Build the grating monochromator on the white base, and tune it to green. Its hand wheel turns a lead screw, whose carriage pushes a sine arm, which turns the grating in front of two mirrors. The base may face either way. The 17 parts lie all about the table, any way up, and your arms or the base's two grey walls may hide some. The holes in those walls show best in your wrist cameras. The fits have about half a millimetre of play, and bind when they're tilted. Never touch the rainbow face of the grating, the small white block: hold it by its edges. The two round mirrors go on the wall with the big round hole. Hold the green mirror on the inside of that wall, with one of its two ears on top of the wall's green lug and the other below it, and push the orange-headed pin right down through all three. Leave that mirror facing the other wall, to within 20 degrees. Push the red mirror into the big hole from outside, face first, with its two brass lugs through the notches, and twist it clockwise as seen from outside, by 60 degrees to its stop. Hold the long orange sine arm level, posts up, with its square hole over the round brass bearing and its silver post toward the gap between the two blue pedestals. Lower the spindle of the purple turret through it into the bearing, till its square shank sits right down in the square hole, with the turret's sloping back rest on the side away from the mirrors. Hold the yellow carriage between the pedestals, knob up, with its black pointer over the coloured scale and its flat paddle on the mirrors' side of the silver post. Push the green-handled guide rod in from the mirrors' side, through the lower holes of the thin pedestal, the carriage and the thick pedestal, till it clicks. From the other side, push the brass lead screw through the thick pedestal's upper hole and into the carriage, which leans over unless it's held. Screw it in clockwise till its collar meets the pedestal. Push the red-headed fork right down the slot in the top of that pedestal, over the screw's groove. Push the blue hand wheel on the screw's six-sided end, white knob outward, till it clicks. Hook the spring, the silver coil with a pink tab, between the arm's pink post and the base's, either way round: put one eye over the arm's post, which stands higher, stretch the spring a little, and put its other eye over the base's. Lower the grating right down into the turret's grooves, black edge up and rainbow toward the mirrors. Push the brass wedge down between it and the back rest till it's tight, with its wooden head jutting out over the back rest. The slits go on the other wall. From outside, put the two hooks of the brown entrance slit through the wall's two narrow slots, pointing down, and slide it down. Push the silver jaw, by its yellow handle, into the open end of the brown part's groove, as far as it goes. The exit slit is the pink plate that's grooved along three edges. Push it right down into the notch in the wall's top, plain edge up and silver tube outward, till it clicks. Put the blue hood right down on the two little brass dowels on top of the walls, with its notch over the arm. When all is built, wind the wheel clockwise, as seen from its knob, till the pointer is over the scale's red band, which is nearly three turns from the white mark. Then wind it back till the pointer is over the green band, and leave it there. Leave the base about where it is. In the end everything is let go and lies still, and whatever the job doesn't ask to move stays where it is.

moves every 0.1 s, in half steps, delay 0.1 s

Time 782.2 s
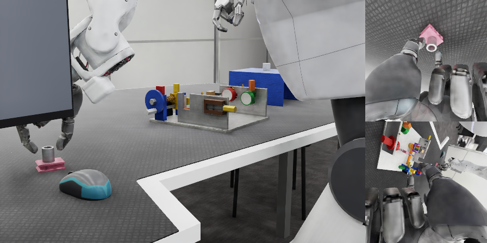C511 R535489600507575434573451452026e626427592 L438547448498600497413497451034e482425467

L500508500
L501508499
L500506500
Le501504510
Le503502511
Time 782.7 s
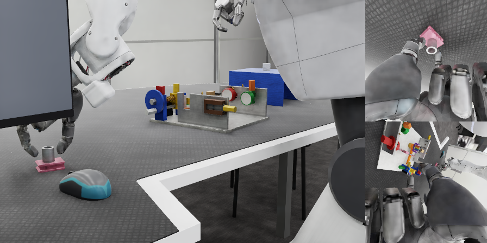C511 R535489600507575434573451452026e626427592 L438549448498600497413497451034e482426467

hold
hold
hold
L501500499500500500473
L501500499500500500473
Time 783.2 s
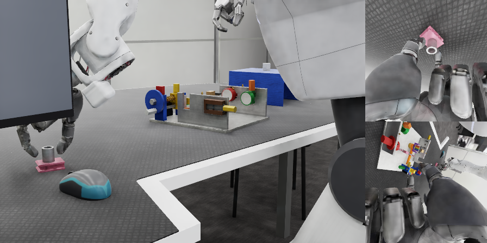C511 R535489600507575434573451452026e626427592 L438549448498600497413497451026e482427468

L500500500500500500491
L500500500500500500493
L500500500500500500493
L500500500500500500493
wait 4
L501488501
L501476501
L499470504
L501480504
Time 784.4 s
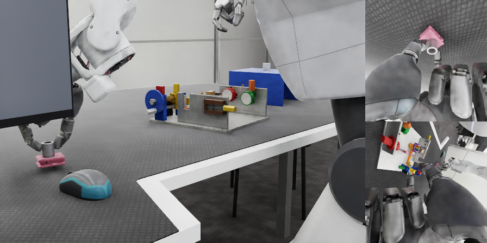C511 R535489600507575434573451452026e626427592 L439546448498600497413497451018e483424468

L507488513504500496490
L513490518507498493490
L513490521509498492490
L514490523507498490490
L514490523506498492490e510484507
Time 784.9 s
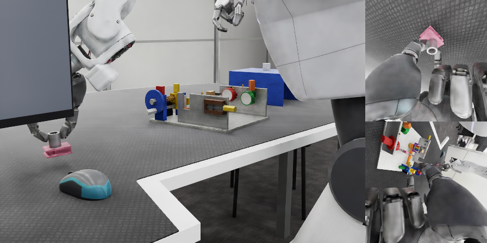C511 R535489600507575434573451452026e626427592 L441543452504600502414504450018e484419468

L508492517506498494490
L511494517506498494490
L514494520506498492490
L514494523506498492490
L515494524507498493490
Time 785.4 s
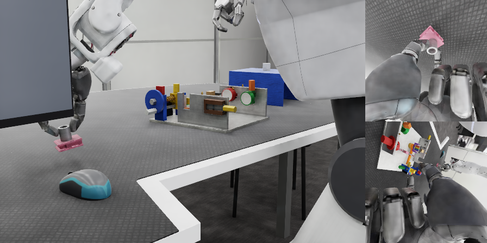C511 R535489600507575434573451452026e626427592 L445541457511599507415513448018e486416468

L515496524509496492490
L514496523509496492490
L513496518504498493490
L513496518504498493490
L514494523507498493490
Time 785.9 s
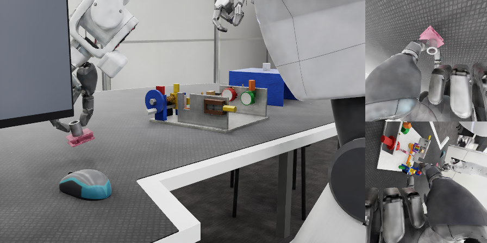C511 R535489600507575434573451452026e626427592 L448539463518597514418522448018e487413467

L514494523509498492490
L514494523507498490490
L515494524507498490490
L515496524507496493490
L513496518506496494490
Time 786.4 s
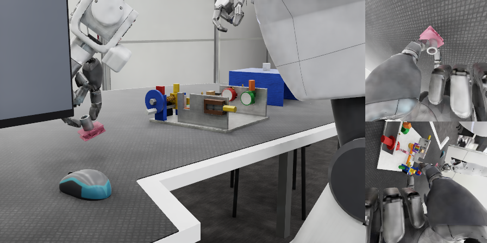C511 R535489600507575434573451452026e626427592 L452538469525595521421532448018e488410466

L513496518506498492490
L514496523507498490490
L514494523507498493490
L514494523507498493490
L515496524507496490490
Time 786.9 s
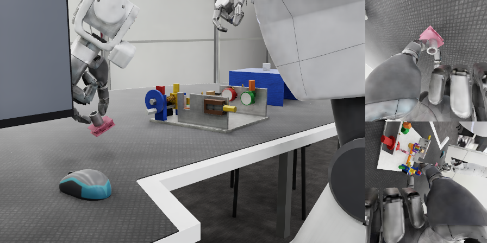C511 R535489600507575434573451452026e626427592 L456537475531591527425541448018e488409464

L515496521507496490490
L511494517506498494490
L513494518506498494490
L514496523506498492490
L515496524507498490490
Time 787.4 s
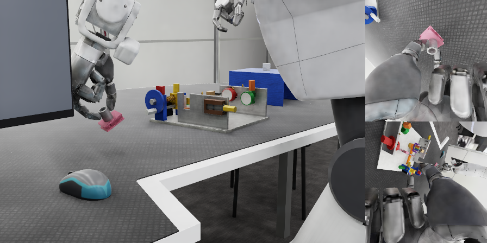C511 R535489600507575434573451452026e626427592 L460535480537587533429550449018e488408463

L515494524509498492490
L514494523509496492490
L515496521507496490490
L513496518504498493490
L511496520506498494490
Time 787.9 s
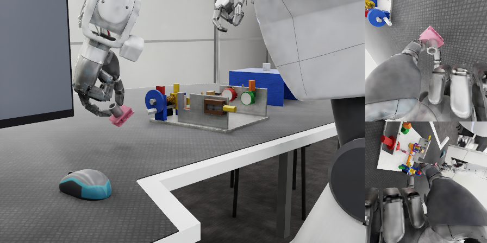C511 R535489600507575434573451452026e626427592 L464534486543581540435559451018e488408461

L514494523507498493490
L517494523507498490490
L515496521507498490490
L514496523507496493490
L515494524507496493490
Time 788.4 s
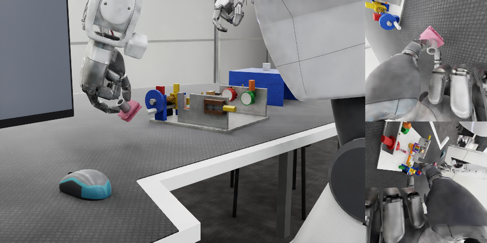C511 R535489600507575434573451452026e626427592 L467533492548575545441566454018e487408460

L513496518506498492490
L513496518506498492490
L515496521506498492490
L515496521506498492490
L515496521509498492490
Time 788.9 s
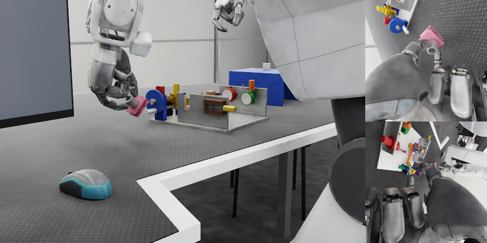C511 R535489600507575434573451452026e626427592 L471531497553568551447573457018e487408458

L517496523509498492490
L515494524507498490490
L513496518504498493490
L511496517504498493490
L514496520506496492490
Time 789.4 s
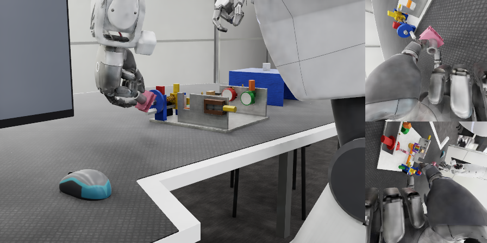C511 R535489600507575434573451452026e626427592 L475530503557561556453579461018e486409457

L515496524509496492490
L517496523509498492490
L515496521507498490490
L514494523507498490490
L513496518504498493490
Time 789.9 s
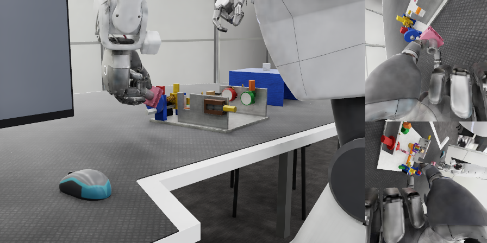C511 R535489600507575434573451452026e626427592 L479529509560552561461585465018e485411456

L513496518504498493490
L515496521507498493490
L517496523509498492490
L517496523507498490490
L514496523506496492490
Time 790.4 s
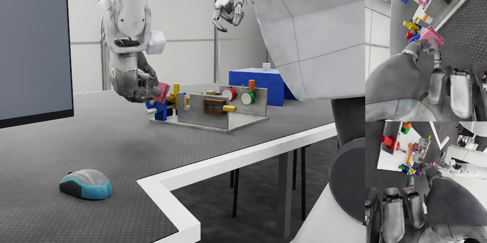C511 R535489600507575434573451452026e626427592 L483528514562544565468590470018e484413456

L515496521506496492490
L513496518507498493490
L513496518507498493490
L515494521506498492490
L515494521507498490490
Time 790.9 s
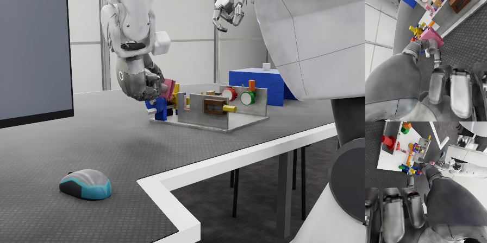C511 R535489600507575434573451452026e626427592 L486526519563535569476594474018e482416456

L514496523507498490490
L515496524507498493490
L517496523507498493490
L513496518506498492490
L513496518506498492490
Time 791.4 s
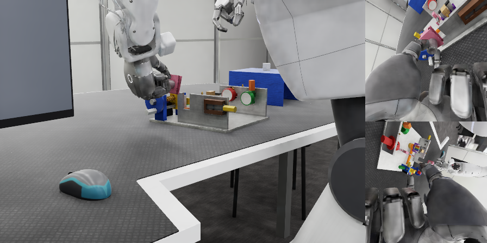C511 R535489600507575434573451452026e626427592 L490525525564526572484597480018e481419456

L514496520506498492490
L513496518507498493490
L511496517507498493490
L511498517504498493490
L510498516503498494490
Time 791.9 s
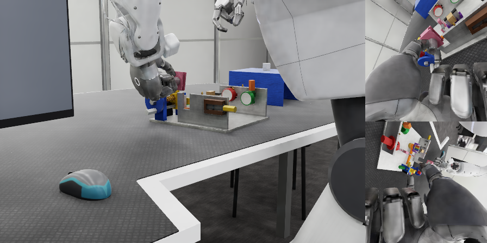C511 R535489600507575434573451452026e626427592 L493524530564517575491598485018e480422457

L510498513504498496490
L508498511504498496490
L507496510504498496490
L506496509
L506502509503500497490
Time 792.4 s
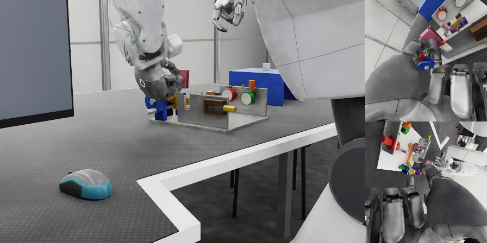C511 R535489600507575434573451452026e626427592 L495524533564512576495599488018e480424458

L504504507
L504504507503500497490
L504504507
L504504504500500497490
L503504506500498497490
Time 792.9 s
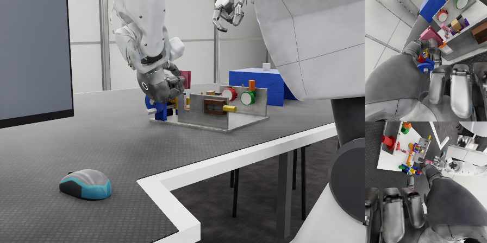C511 R535489600507575434573451452026e626427592 L497525535564509577497599490018e480426459

L504504507503498497490
L504504507
L506504506
L504504507501500499490
L503504506503500497490
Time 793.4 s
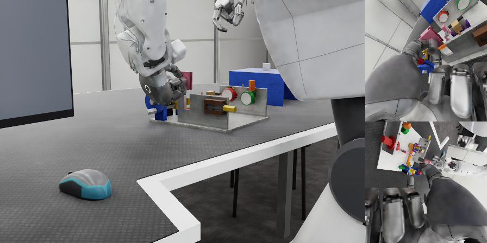C511 R535489600507575434573451452026e626427592 L498526536563507577499600492018e479428460

L504504504
L503502503
hold
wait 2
L501506501
L501510501499498499490
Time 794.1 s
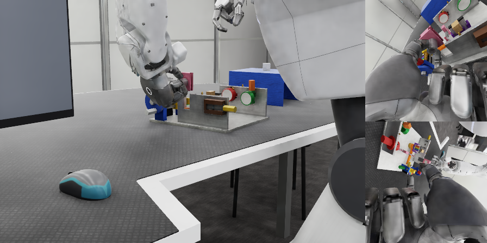C511 R535489600507575434573451452026e626427592 L498527537563505577500600493018e479430460

L500510500
L500508500
L501508499
L501506499
L500506500
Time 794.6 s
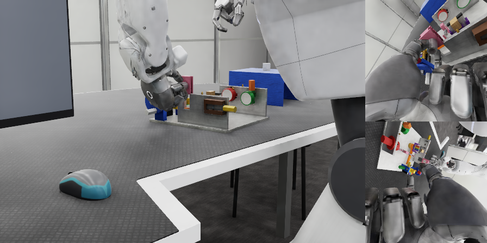C511 R535489600507575434573451452026e626427592 L498529537562506578501600492018e479431461

L500506500
L500512500
L500516500
L500516500
L500514500
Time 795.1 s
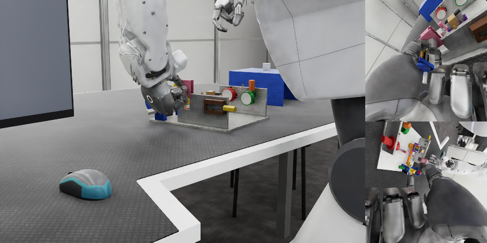C511 R535489600507575434573451452026e626427592 L498532537563506578501600492018e479434462

L500508500
L500508500
L500512500
L500510500
L500506500
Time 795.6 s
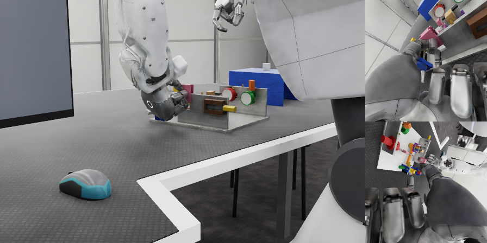C511 R535489600507575434573451452026e626427592 L498535537563506578501600492018e479436463

L500506500
L500508500
L500508500
L500506500
L500506500
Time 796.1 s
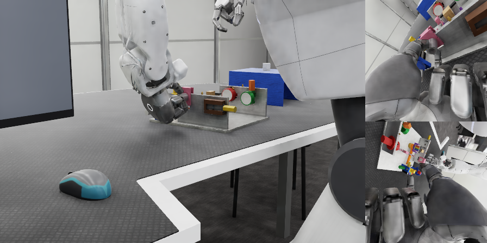C511 R535489600507575434573451452026e626427592 L498536537563506578501600492018e479438464

L500508500
L500508500
L500506500
L500508500
L500508500
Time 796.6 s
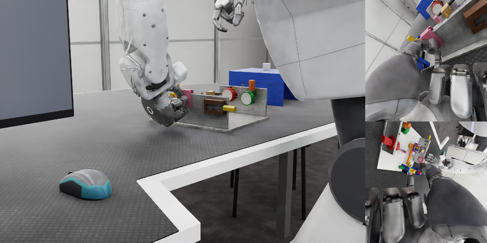C511 R535489600507575434573451452026e626427592 L498538537563505578501600492018e479439464

L500508500
L500506500
L500504500
L500504500
L500506500
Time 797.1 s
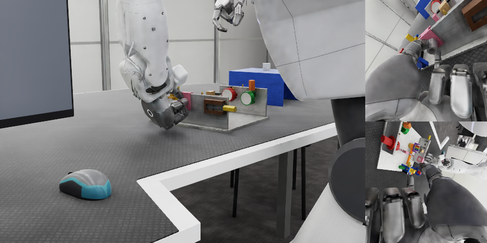C511 R535489600507575434573451452026e626427592 L498540537563506578501600492018e479441465

hold
hold
hold
hold
R500496500500500500513 L500500500500500500520
R500492500500500500513 L500500500500500500520
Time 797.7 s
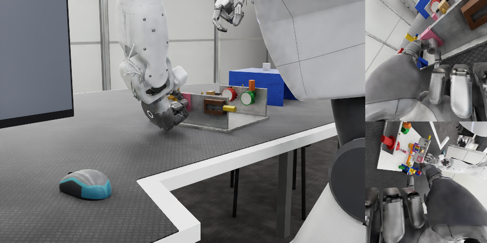C511 R535489600507575434573451452029e626427592 L498540537563505578501600492019e479441465

R499492501500502500508 L500500500500500500513
hold
L493500490
L486500483
L487500484
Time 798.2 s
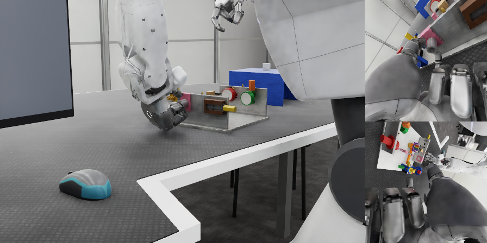C511 R535488600507575434572450452039e626427592 L497540536563505578501600492032e479441464

L487498484
L486498483
Re494486497 L487500484
Re493484496 L493500490
L496494493
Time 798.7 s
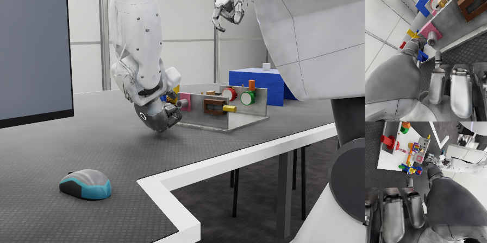C511 R535488600507575434572450451039e626425591 L494540532562505578501600492032e478440462

L494488491
L494486491
L496488493
L496490496
L496492496
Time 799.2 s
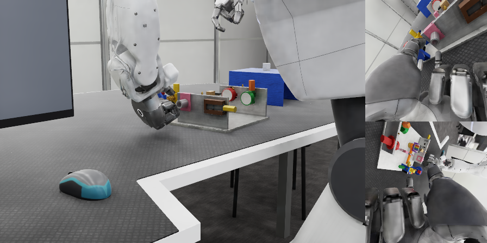C511 R535488600507575434572450452039e625425591 L493538530562505578501600492032e478438460

L497492494
L497492494
Re494488497 L499492496
Re493488496 L501492499
L500492500
